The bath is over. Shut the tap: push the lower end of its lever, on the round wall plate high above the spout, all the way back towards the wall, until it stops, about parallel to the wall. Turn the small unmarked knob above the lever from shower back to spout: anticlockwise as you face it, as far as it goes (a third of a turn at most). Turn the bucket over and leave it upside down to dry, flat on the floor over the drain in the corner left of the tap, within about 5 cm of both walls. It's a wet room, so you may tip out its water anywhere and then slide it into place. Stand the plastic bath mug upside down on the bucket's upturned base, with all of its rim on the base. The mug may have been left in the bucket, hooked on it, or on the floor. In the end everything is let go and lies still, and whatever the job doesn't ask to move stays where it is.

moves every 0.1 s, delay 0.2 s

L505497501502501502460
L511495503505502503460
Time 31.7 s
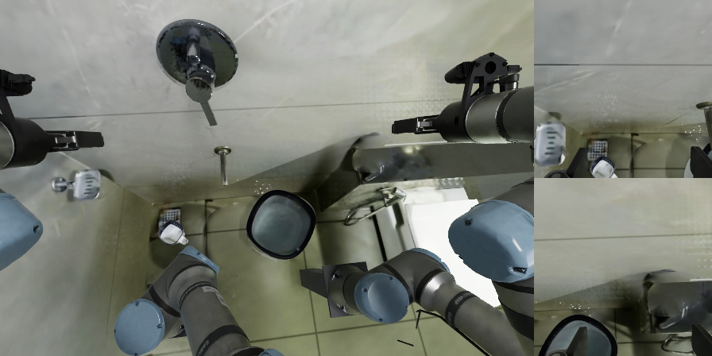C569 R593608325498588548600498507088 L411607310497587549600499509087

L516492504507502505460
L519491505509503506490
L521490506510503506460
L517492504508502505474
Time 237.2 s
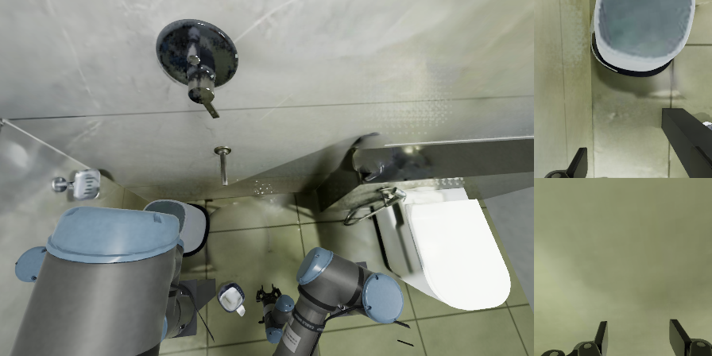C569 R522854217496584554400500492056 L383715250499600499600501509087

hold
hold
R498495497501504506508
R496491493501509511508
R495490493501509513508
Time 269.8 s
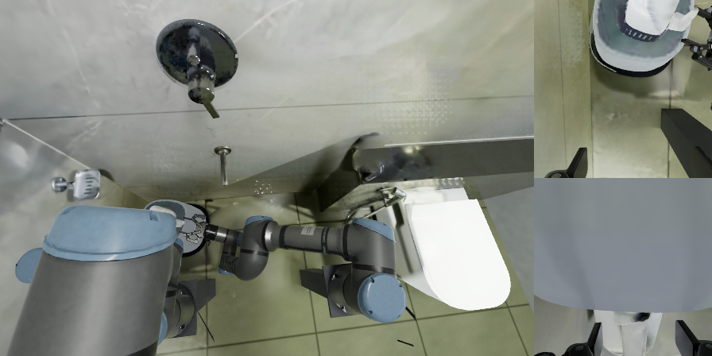C569 R413780293406475521478500402065 L383716250500600499600500509087

R520496496
R521495496
R521495496
R520495496
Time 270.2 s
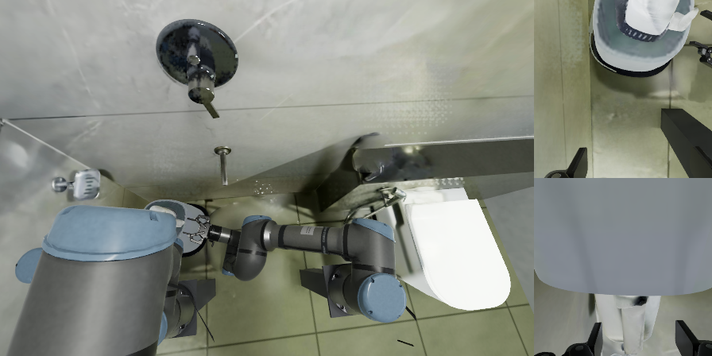C569 R417779292406475521478500402065 L383716250500600499600500509087

R518496496
R516496496
R515496496
R513497497
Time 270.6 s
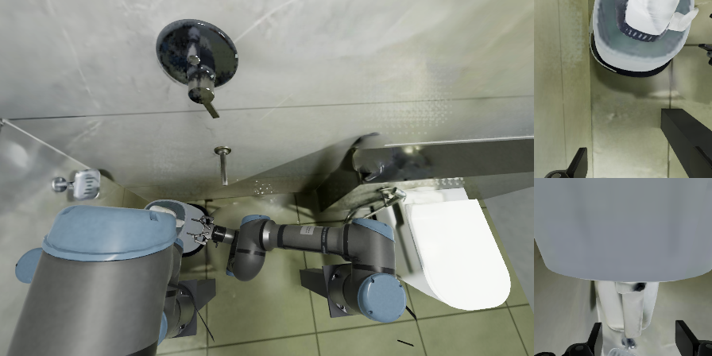C569 R422779291406475521478500402065 L383716250500600499600500509087

R512497497
R511497498
R509497498
R508497498
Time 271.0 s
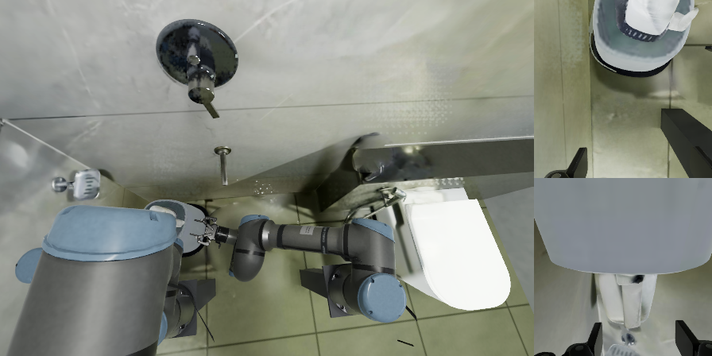C569 R426779290406475521478500402065 L383716250500600499600500509087

R507497498
R507497498
R506497498
R505497499
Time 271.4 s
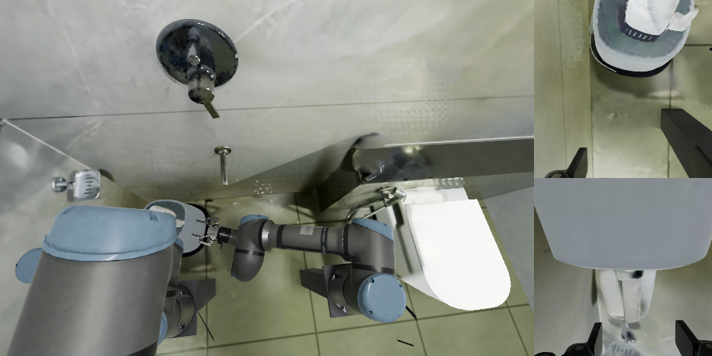C569 R428778290406475521478500402065 L383716250500600499600500509087

R504497499
R504497499
R503497499
R503498499
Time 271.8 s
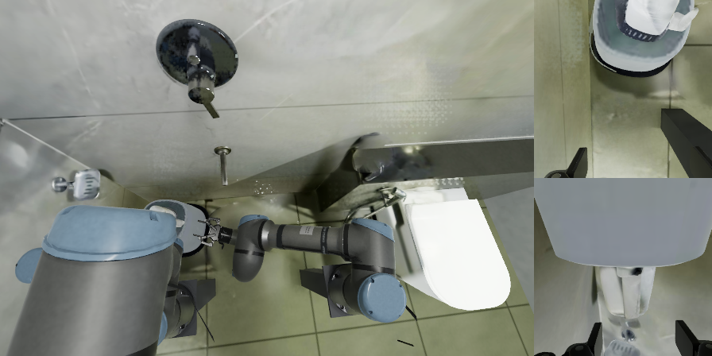C569 R430778290406475521478500402065 L383716250500600499600500509087

R503498499
R503498499
R503498499
R503497499
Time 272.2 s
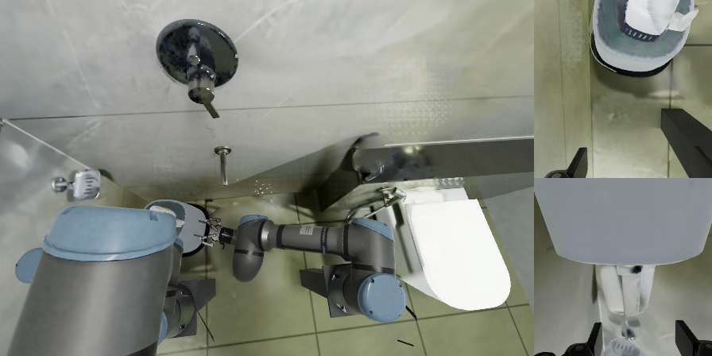C569 R431778289406475521478500402065 L383716250500600499600500509087

R503497499
R503497499
R503497499
R502498500
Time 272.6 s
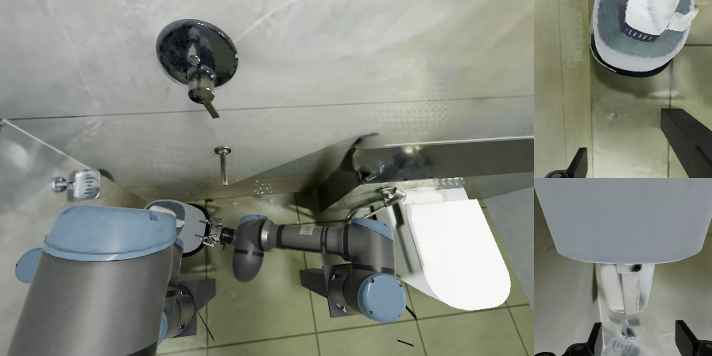C569 R432778289406475521478500402065 L383716250500600499600500509087

R501498500
R500498500
R499498500
R499498500
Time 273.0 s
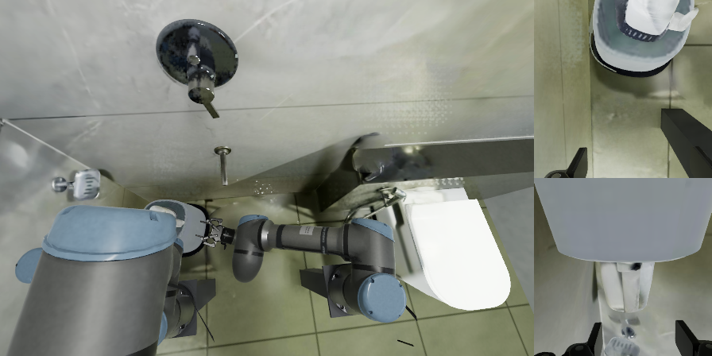C569 R432778289406475521478500402065 L383716250500600499600500509087

R499498500
R499498500
hold
hold
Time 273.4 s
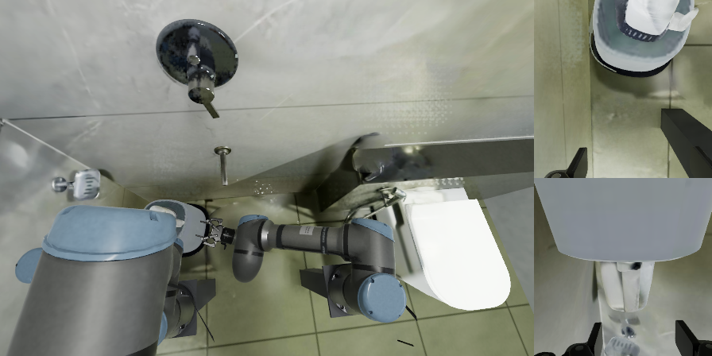C569 R432778289406475521478500402065 L383716250500600499600500509087

hold
hold
hold
hold
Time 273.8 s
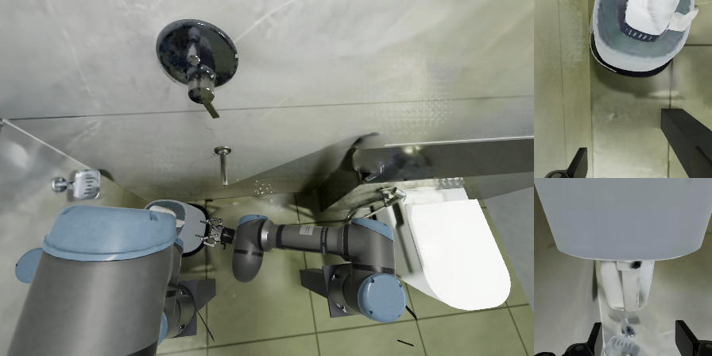C569 R432777289406475521478500402065 L383716250500600499600500509087

hold
hold
hold
hold
